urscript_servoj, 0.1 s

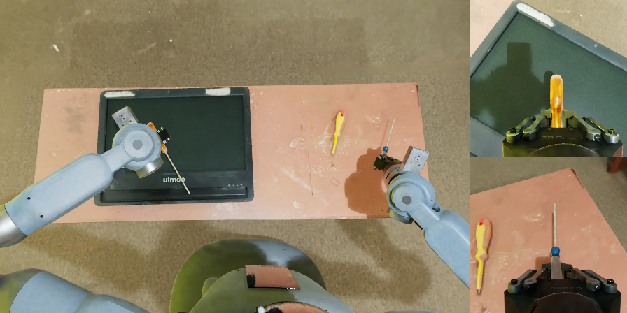R joints -59 21 6 122 109 -22 64, 423 -368 60, 50 -17 -85, -32 -95 1, 16. L joints -17 -20 61 -119 -150 1 -72, 433 286 113, 31 7 -95, 53 -84 11, 19. Camera 163 60 1095, 23 1 -97, 4 -100 0
servoj([-1.0314, 0.3621, 0.1013, 2.1260, 1.9094, -0.3862, 1.1246]) # right
rq_move(215) # right
servoj([-0.2976, -0.3552, 1.0598, -2.0794, -2.6225, 0.0170, -1.2569]) # left
rq_move(209) # left

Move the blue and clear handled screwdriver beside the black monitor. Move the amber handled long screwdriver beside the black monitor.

servoj([-0.9183, 0.5013, 0.0380, 2.1462, 1.8982, -0.4351, 1.2644]) # right
rq_move(255) # right
servoj([-0.2989, -0.2089, 1.0618, -2.0507, -2.6236, 0.1533, -1.2024]) # left
rq_move(255) # left
